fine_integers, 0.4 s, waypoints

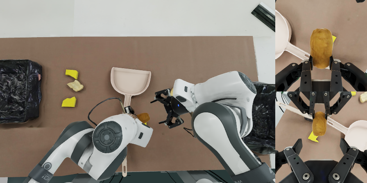R 470 -78 231, -22 58 -78, 94 34 0, 88. L 435 4 178, 6 -21 -98, -95 -32 1, 35. Camera 465 15 866, 15 -3 -99, -2 -100 3
46962,-7813,23069,-14601,-20852,-5024,8759,43516,364,17764,24363,-17420,2540,3543

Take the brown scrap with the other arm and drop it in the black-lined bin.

46967,-7811,23074,-14618,-20853,-5027,8760,43861,20,17648,24725,-17233,2561,0
